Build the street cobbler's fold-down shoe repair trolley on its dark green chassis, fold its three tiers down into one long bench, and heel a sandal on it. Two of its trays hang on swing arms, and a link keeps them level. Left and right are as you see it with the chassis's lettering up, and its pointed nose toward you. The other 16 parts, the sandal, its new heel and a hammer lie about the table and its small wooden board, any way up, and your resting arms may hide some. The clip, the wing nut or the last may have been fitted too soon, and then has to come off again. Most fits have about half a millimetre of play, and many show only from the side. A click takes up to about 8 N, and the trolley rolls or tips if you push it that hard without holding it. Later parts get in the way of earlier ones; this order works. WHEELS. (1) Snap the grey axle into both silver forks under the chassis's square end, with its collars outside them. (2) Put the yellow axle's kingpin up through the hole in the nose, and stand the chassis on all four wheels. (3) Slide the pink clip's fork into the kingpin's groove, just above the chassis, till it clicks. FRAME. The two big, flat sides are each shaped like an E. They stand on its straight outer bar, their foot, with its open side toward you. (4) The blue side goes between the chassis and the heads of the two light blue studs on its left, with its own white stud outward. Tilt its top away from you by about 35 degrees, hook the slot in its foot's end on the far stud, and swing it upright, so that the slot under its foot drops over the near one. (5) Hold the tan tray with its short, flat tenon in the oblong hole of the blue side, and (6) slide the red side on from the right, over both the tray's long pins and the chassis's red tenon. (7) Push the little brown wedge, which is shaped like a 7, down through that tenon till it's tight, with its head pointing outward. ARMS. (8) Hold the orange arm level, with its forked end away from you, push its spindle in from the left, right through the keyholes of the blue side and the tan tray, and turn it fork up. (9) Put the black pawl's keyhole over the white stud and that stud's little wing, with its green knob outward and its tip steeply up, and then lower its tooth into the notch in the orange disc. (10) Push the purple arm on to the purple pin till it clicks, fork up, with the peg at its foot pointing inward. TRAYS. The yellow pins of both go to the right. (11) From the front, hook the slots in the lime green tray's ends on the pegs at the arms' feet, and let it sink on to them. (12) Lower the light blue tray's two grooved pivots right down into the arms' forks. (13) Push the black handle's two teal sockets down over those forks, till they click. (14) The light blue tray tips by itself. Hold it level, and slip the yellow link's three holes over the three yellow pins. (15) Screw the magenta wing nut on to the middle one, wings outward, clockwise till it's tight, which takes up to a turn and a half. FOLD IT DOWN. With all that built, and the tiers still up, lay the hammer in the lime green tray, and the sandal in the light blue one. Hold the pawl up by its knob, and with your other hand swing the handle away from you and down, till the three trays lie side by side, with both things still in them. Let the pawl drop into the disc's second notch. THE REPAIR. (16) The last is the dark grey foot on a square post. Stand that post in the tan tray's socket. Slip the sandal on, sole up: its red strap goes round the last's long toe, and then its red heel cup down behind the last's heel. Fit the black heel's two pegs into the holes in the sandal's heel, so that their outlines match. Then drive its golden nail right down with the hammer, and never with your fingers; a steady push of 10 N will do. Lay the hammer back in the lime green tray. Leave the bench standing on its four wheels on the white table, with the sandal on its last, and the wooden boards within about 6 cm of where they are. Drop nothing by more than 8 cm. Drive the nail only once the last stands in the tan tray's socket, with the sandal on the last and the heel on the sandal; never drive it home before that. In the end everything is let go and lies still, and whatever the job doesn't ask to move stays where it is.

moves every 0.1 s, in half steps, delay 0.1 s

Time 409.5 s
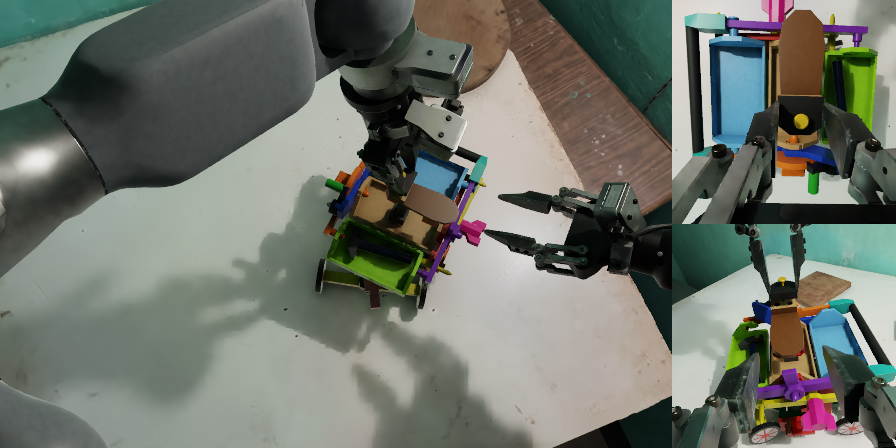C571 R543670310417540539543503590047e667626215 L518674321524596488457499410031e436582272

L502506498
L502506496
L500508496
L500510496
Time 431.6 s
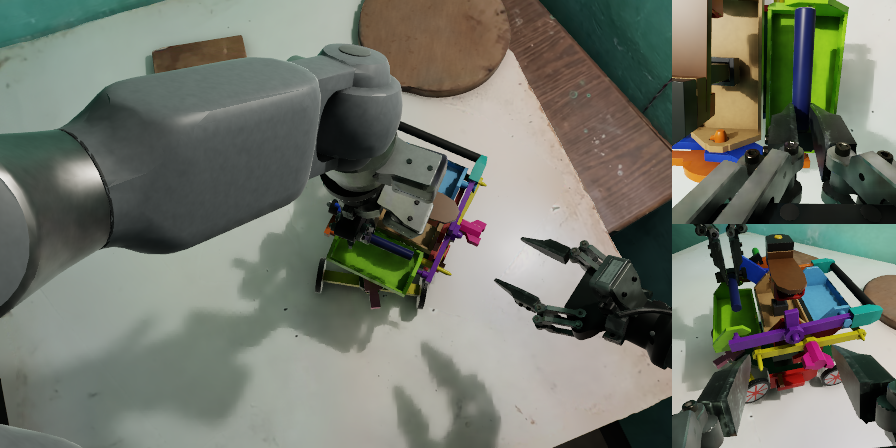C571 R549681299431546556558490581060e670621202 L507691308512599494458500409012e444564265

L496518494504504504490
L494518498504504504490
L496514496502504504490
L496508498
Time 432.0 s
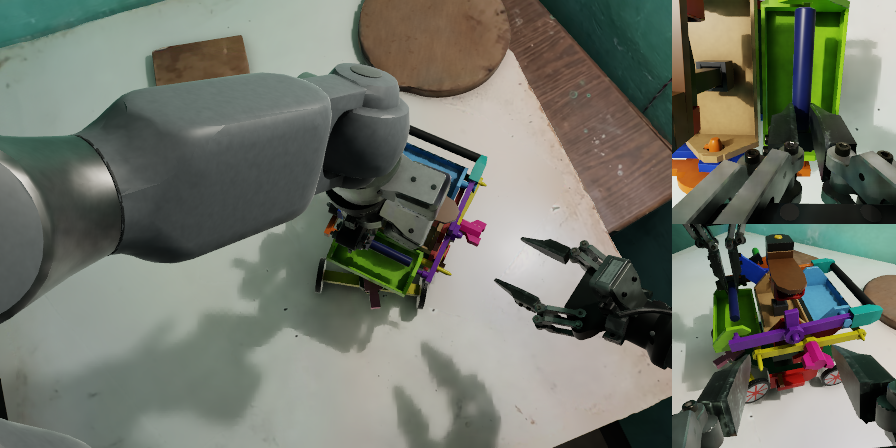C571 R549681299431546556558490581060e670621202 L507694308510599497456501410012e445564265

L496504500
L496504502
L496504502
hold
hold
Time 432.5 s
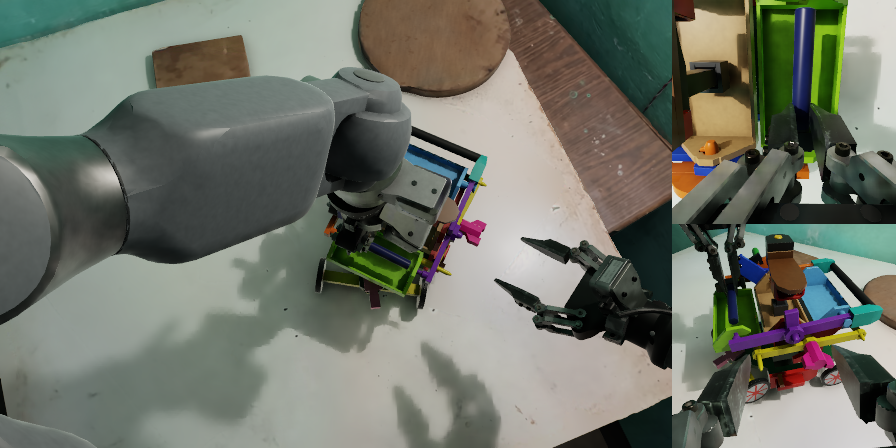C571 R549681299431546556558490581060e670621202 L507695307509600497455501411012e446564266

hold
L500510500504500500490
L500518500
L501516492
L500514496502500498490
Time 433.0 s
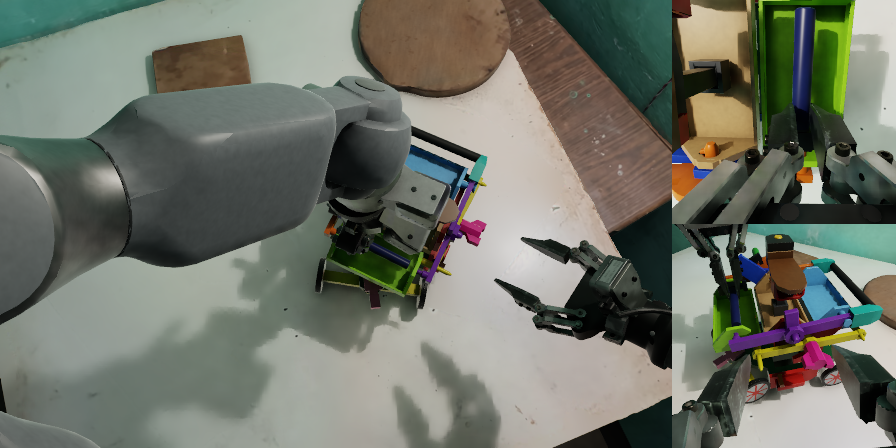C571 R549681299431546556558490581060e670621202 L507697308509600499455503411012e446565266

L500514498
L498516494502498500490
L500512496
L500508494
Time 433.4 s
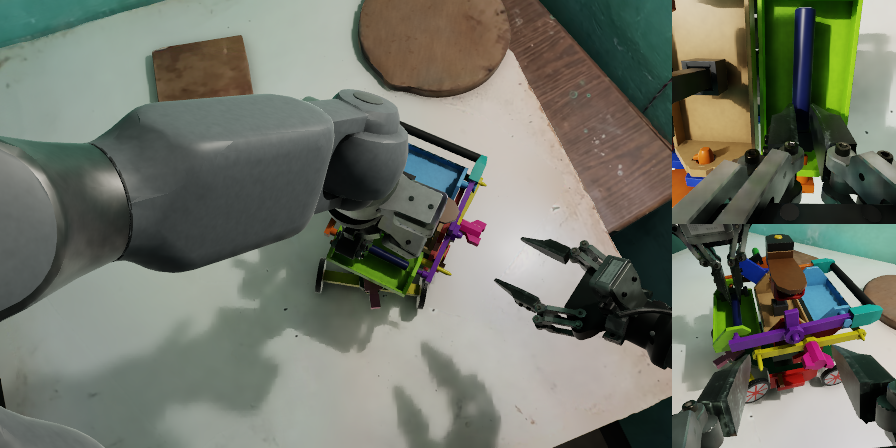C571 R549681299431546556558490581060e670621202 L507700308509600501456505410012e445566267

L500508496
L500510498
L500510498
L500506500
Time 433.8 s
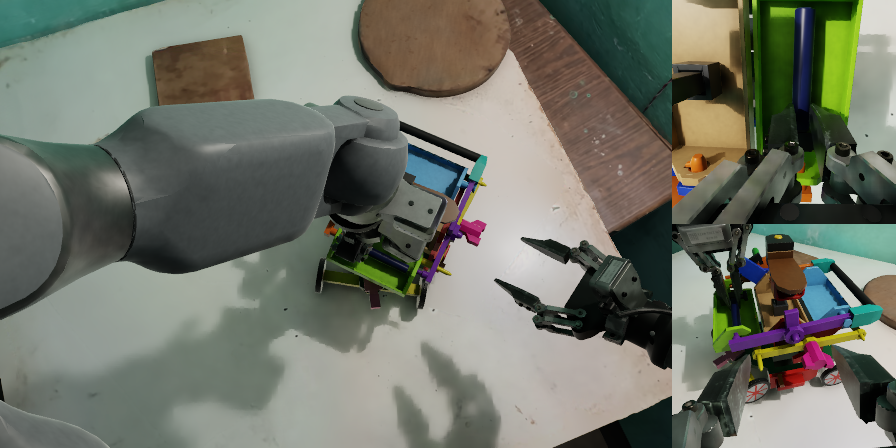C571 R549681299431546556558490581060e670621202 L507702307509600501456505410012e445566268

hold
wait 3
L500500500500500500514
L500500500500500500508
L500500500500500500506
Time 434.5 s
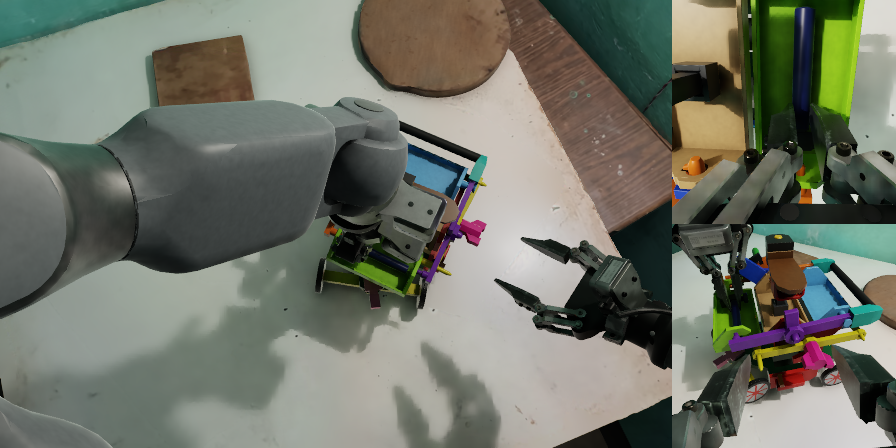C571 R549681299431546556558490581060e670621202 L507702308509600501456505410016e446567268

hold
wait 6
L500486498
L498472498
L494440498502500494500
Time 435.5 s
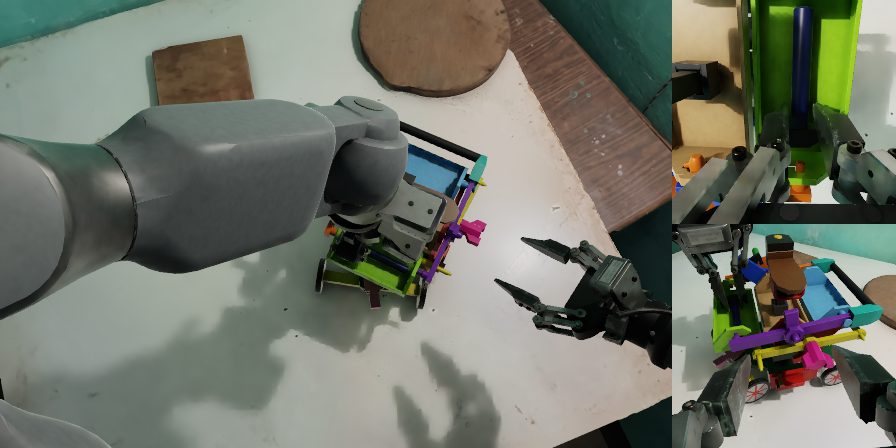C571 R549681299431546556558490581060e670621202 L507701307509600501456505410019e446566268

L492416497505500490500
L488414495509496481540
L487424489514494471540e382510416
L479446483514494469532e372536413
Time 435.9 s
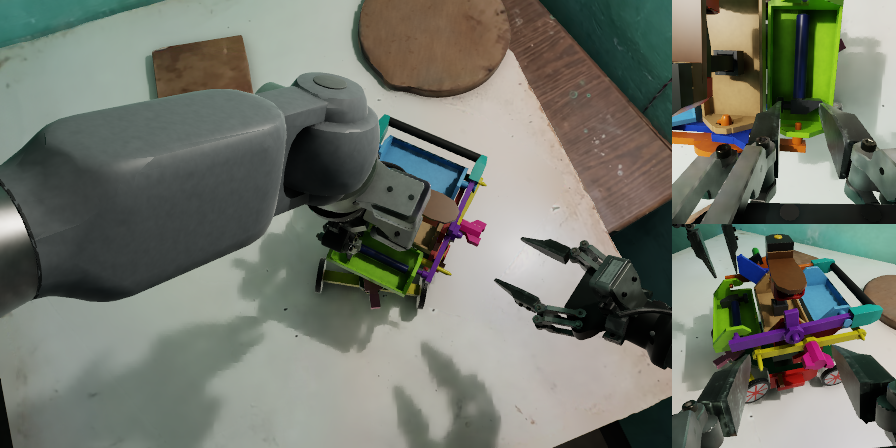C571 R549681299431546556558490581060e670621202 L505686308519598506458514410037e433562255

L485460481512496467513
L485474481512496469500
L483484483514494469500
L485492481514494467500
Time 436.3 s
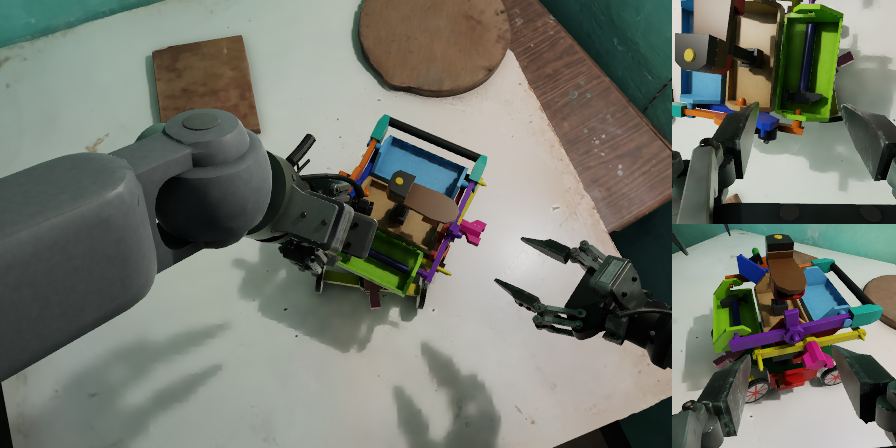C571 R549681299431546556558490581060e670621202 L501678306537591516466530411059e412570240

L485496479512494467500
L483498481512494467500
L485498483512496467500e435650397
L485498485512494467500e452686388
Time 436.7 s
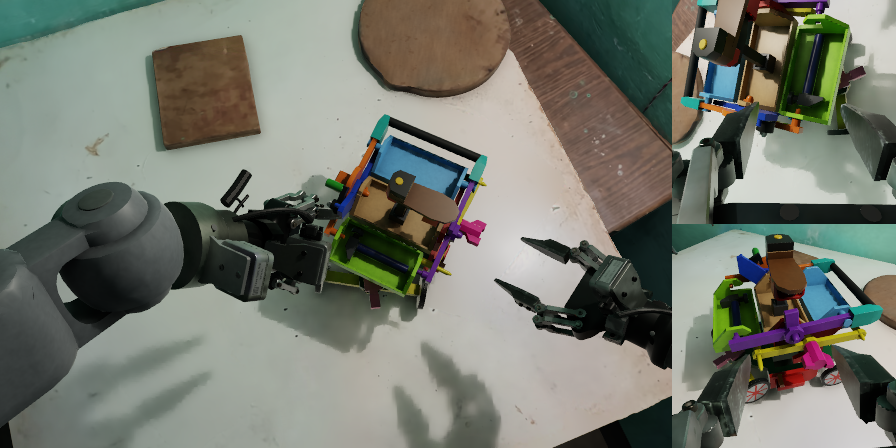C571 R549681299431546556558490581060e670621202 L497677303556578527478546414059e396589221

L487498487514494467500
L497496492509496479500
L499494492507496480500
L492490493509498481500
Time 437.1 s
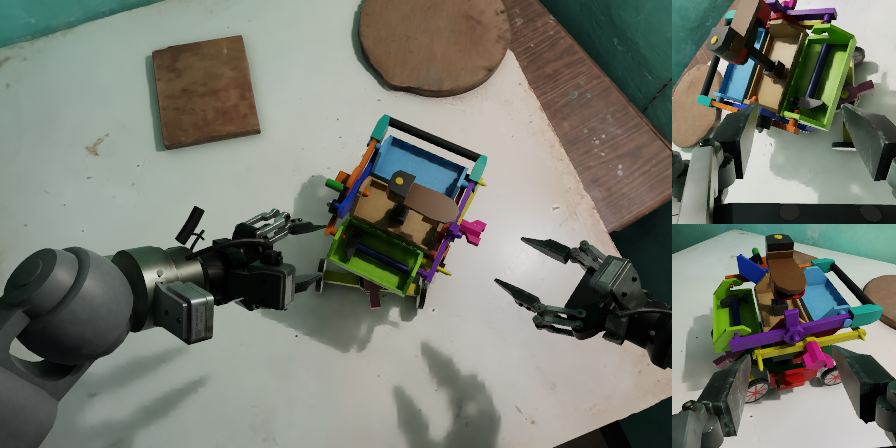C571 R549681299431546556558490581060e670621202 L494678301570562536492557418059e390627199

L491496491507496478500
L486494497509496481500
L486496495507496480500
L484498495507494480500
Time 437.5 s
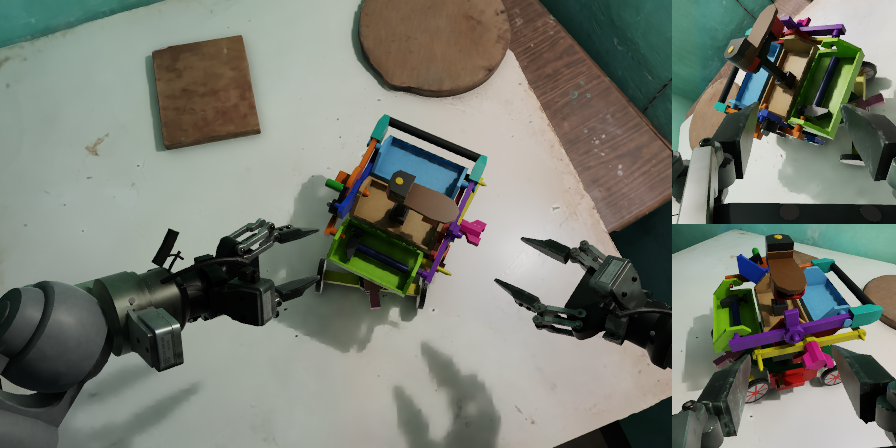C571 R549681299431546556558490581060e670621202 L492676300577549541502562422059e395644188

L488500497507496486500
L494500500502498494500
hold
hold
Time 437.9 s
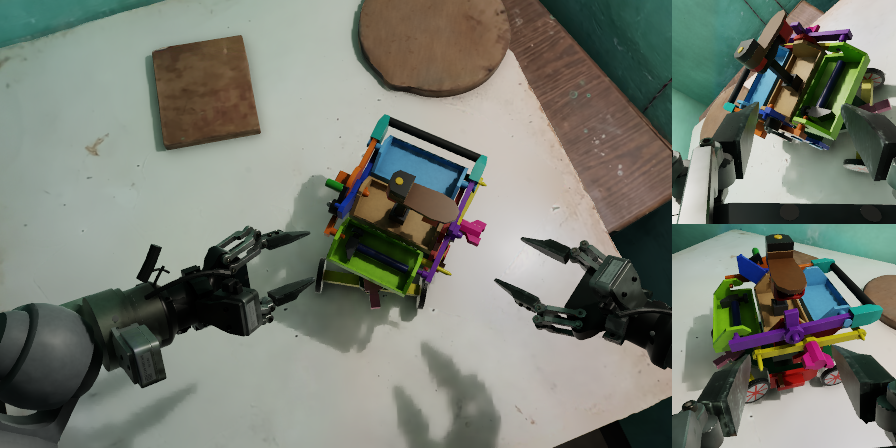C571 R549681299431546556558490581060e670621202 L491677299580542544508564424059e399650181

hold
L493520520500500498460
L487542539500500498460
L486540531498498502460
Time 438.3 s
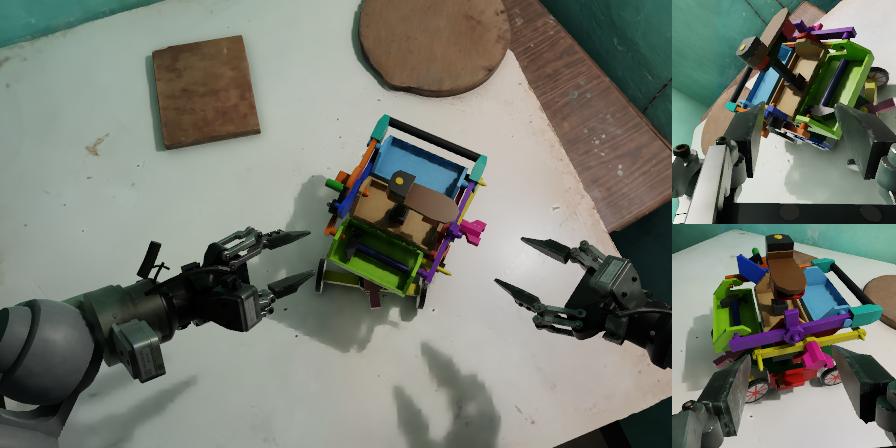C571 R549681299431546556558490581060e670621202 L490677300580540544509565424051e399650182

L488540531498500502474
L489546541500500500486
L486540533500500500495e488482535
L488536529e492492532
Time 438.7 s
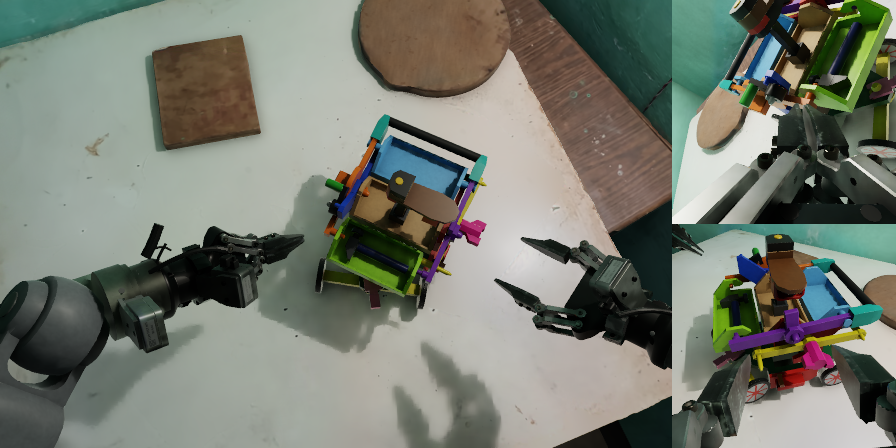C571 R549681299431546556558490581060e670621202 L488687309580541544509564424004e396648191

L488536533
L488540533
L495520520
L509510509e518542501
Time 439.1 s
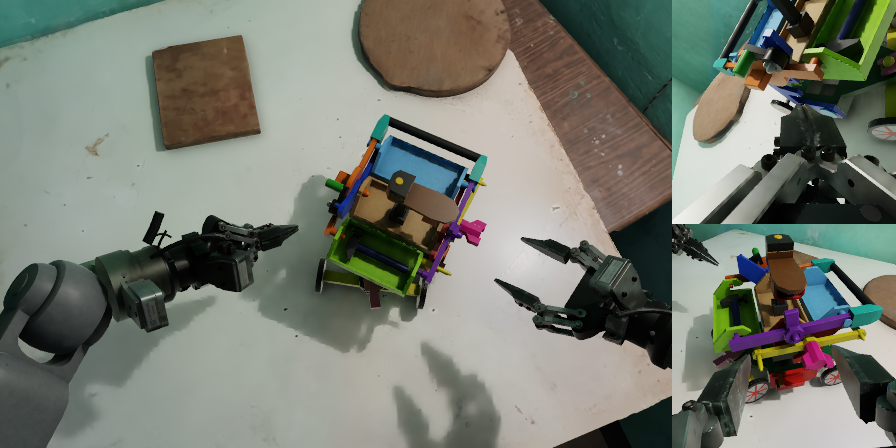C571 R549681299431546556558490581060e670621202 L485694314580541544509564424003e396650196

L520506505e524552498
L526502506
L522500506
L520502501e522538500
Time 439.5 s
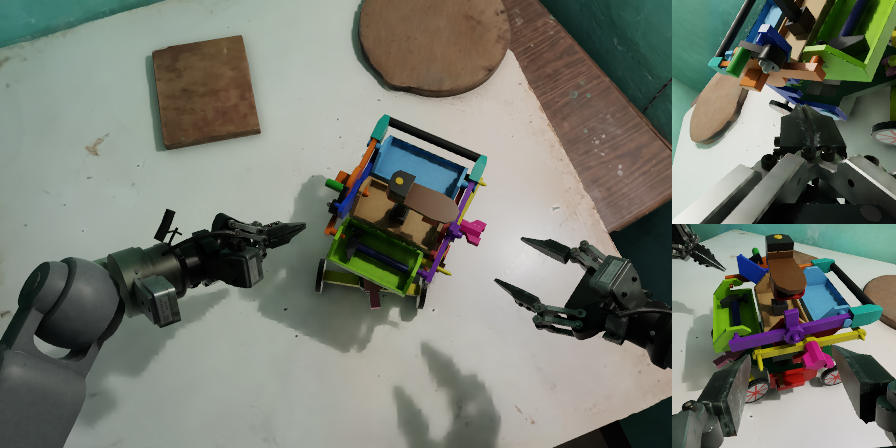C571 R549681299431546556558490581060e670621202 L488696316580541544509564424003e400657197

L512502501e524542496
L512496503
L512498505
L516502503
